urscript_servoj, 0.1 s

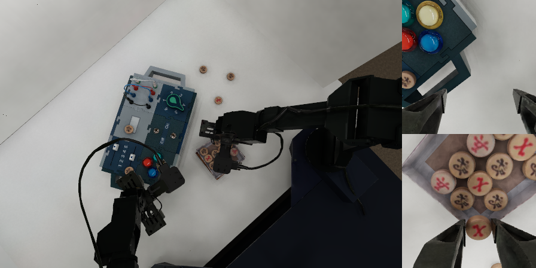R joints 37 7 46 -1 38 -89, 212 -127 69, -1 -1 -100, 78 63 -1, 24. L joints -32 -9 44 0 56 65, 217 157 156, -1 0 -100, -99 13 1, 68. Camera 163 16 904, 13 -11 -99, -66 -75 0
servoj([0.6542, 0.1258, 0.8016, -0.0187, 0.6622, -1.5566]) # right
rq_move(166) # right
servoj([-0.5657, -0.1555, 0.7632, -0.0034, 0.9783, 1.1284]) # left
rq_move(5) # left

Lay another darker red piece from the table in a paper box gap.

servoj([0.6555, 0.1294, 0.8049, -0.0186, 0.6472, -1.5532]) # right
rq_move(175) # right
servoj([-0.5657, -0.1544, 0.7632, -0.0036, 0.9783, 1.1284]) # left
rq_move(2) # left
